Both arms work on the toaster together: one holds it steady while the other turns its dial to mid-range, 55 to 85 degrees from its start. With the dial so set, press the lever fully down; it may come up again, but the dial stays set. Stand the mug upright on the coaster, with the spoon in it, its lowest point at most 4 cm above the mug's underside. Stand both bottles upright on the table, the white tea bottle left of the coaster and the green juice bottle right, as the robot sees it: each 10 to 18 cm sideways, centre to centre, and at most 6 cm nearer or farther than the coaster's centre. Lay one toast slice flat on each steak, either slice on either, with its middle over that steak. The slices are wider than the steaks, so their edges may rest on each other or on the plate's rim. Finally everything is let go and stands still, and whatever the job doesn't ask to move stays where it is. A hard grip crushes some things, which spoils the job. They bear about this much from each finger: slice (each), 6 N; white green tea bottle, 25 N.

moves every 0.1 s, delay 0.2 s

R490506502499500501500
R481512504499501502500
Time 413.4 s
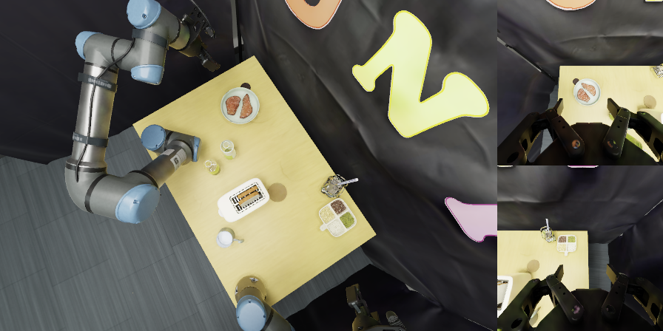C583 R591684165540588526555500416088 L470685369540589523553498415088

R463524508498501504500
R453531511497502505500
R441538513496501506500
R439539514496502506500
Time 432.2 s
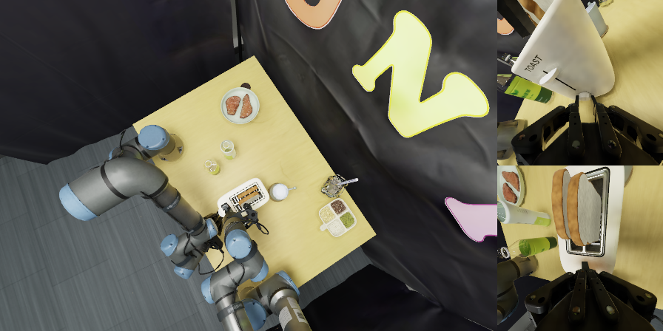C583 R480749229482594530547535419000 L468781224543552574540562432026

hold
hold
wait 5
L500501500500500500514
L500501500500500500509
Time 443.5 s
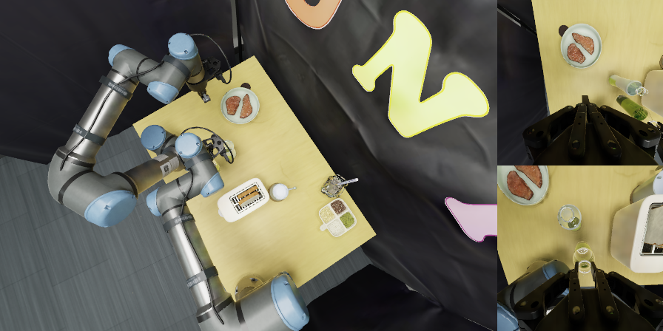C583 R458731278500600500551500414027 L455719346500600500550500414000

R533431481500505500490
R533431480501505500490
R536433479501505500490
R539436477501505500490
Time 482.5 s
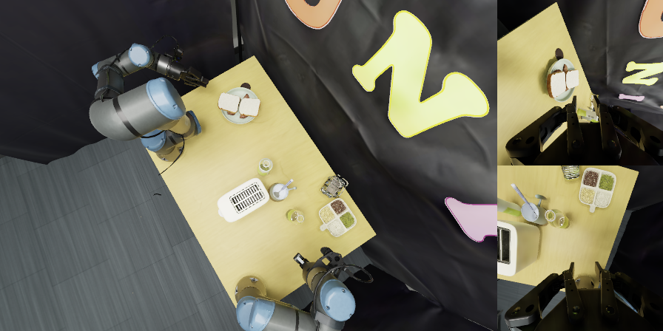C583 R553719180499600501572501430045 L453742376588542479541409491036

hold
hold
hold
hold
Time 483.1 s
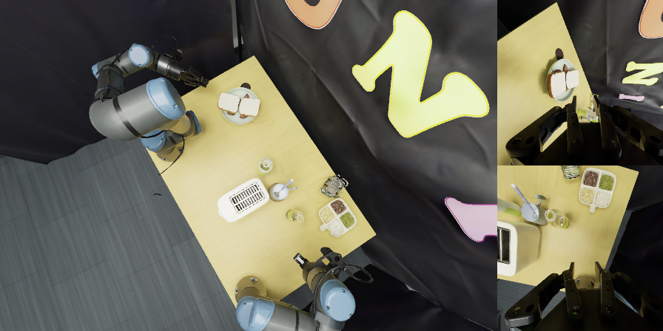C583 R553719180499600501572501430045 L453742376588542480541409491036

done
